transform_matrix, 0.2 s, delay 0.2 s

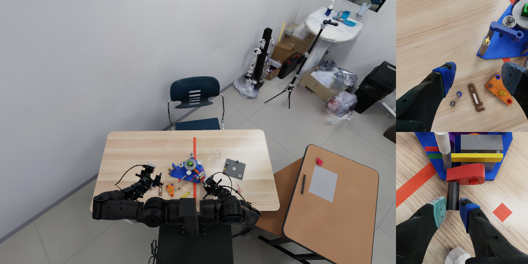R 250 -69 37, 54 54 -64, 71 -71 0, 13. L 269 219 205, 72 -27 -64, -35 -94 0, 50. Camera -172 -30 1359, 53 0 -85, -1 -100 -1
right matrix: 0.459 0.706 0.540 0.250 0.452 -0.709 0.542 -0.069 0.765 -0.004 -0.644 0.037; gripper: 0.013
left matrix: 0.603 -0.353 0.715 0.269 -0.225 -0.936 -0.272 0.219 0.765 0.003 -0.644 0.205; gripper: 0.050

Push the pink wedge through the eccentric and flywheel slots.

right matrix: 0.453 0.707 0.544 0.258 0.447 -0.708 0.547 -0.073 0.771 -0.005 -0.636 0.025; gripper: 0.010
left matrix: 0.602 -0.354 0.716 0.269 -0.225 -0.935 -0.273 0.219 0.766 0.003 -0.643 0.205; gripper: 0.051
